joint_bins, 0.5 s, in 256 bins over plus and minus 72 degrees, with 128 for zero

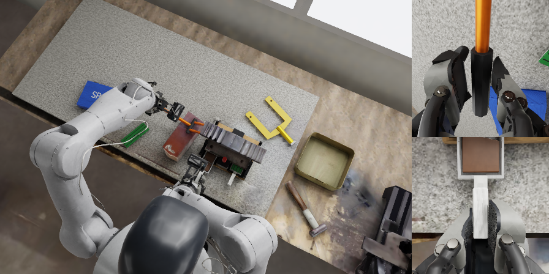R joints -120 102 149 -117 139 42 -37, 324 44 48, 56 -1 -83, 0 -100 1, 15. L joints 113 70 -95 -93 19 -38 -2, 502 310 103, 30 -2 -95, -95 5 -30, 21. Camera 156 -79 1262, 26 14 -96, 46 -89 0

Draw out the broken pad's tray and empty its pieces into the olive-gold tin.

121 123 133 127 130 134 119 0 128 128 128 128 128 128 128 0
